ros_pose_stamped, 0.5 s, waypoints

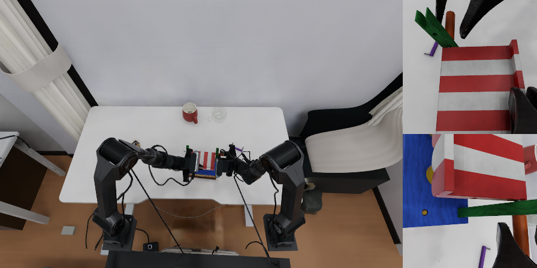R 318 -104 160, 66 42 -62, 71 -6 71, 28. L 257 0 156, 12 -72 -69, -96 9 -26, 5. Camera -135 -16 1090, 52 1 -85, 1 -100 -1
right_pose: {position: {x: 0.3183, y: -0.1045, z: 0.1602}, orientation: {x: 0.597, y: 0.674, z: 0.418, w: 0.119}}
right_gripper: {position: 0.0278}
left_pose: {position: {x: 0.2573, y: -0.0003, z: 0.1560}, orientation: {x: 0.579, y: -0.712, z: 0.344, w: 0.195}}
left_gripper: {position: 0.0054}

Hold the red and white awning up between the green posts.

right_pose: {position: {x: 0.3169, y: -0.1464, z: 0.1854}, orientation: {x: 0.698, y: 0.594, z: 0.391, w: 0.086}}
right_gripper: {position: 0.0284}
left_pose: {position: {x: 0.2571, y: -0.0005, z: 0.1560}, orientation: {x: 0.579, y: -0.712, z: 0.344, w: 0.195}}
left_gripper: {position: 0.0000}
